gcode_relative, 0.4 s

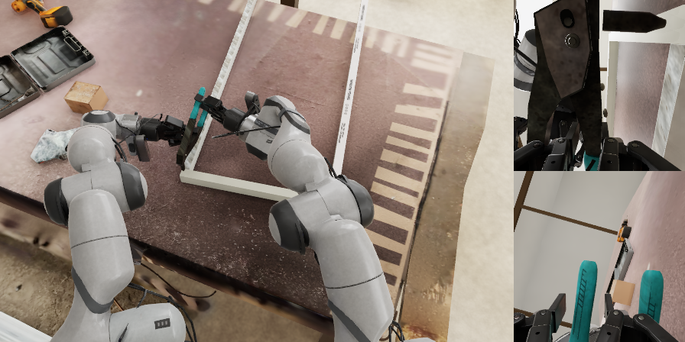R 767 271 178, 44 90 3, 24 -8 -97, 46. L 685 283 112, 7 -100 -6, -1 6 -100, 28. Camera -115 -31 1220, 53 7 -85, 14 -99 0

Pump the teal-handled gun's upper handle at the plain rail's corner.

T1 G91 G1 X-0.6 Y-0.1 Z-0.6 A0.2 B0.0 C-0.1 S28.2
T2 G91 G1 X0.2 Y-0.6 Z-2.9 A0.0 B0.0 C0.0 S0.4
